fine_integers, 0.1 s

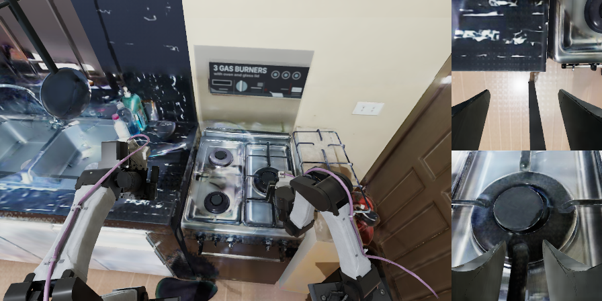R 424 -173 -30, 96 -4 -26, -7 -99 -11, 41. L 307 301 189, 56 -9 -82, -17 -98 -1, 75. Camera -114 51 821, 67 -3 -74, -8 -100 -3
42436,-17323,-3018,-24536,1811,-18837,4123,30651,30134,18919,29466,-2607,9191,7539

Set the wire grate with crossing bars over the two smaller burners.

42468,-17328,2039,-24476,1890,-18874,4186,30672,30130,18925,29472,-2586,9213,7572
